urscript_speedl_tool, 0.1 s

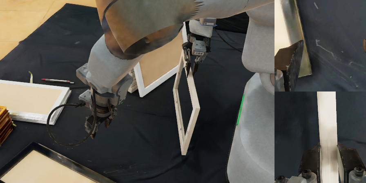R 186 660 970, -12 98 -15, -99 -12 1, 15. L -116 713 741, -16 94 29, 66 -12 74, 55. Camera 893, 0 60 80, 100 0 0

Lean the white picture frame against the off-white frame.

speedl(in_tool([-0.085, -0.007, -0.014, 0.11, -0.07, 0.23]), a=5) # right
rq_move(255) # right
speedl(in_tool([-0.055, -0.028, 0.044, 0.07, -0.08, -0.10]), a=5) # left
rq_move(113) # left
